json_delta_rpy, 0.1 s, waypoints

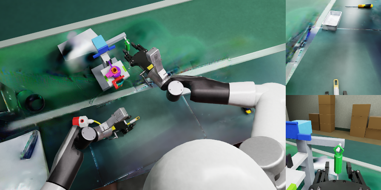R 588 -151 238, 98 20 -2, 20 -98 0, 39. L 373 -15 22, 0 -76 -65, -100 -1 1, 33. Camera 153 50 1059, 28 -17 -95, -52 -86 0

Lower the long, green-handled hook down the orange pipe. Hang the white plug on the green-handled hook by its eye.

{"right": {"position": {"x": 7.4, "y": 0.0, "z": 2.3}, "rotation": {"roll": -0.3, "pitch": -0.4, "yaw": 0.7}}, "left": {"position": {"x": 0.1, "y": -5.3, "z": -4.2}, "rotation": {"roll": -0.7, "pitch": -0.2, "yaw": -0.2}, "grip": 0.48}}
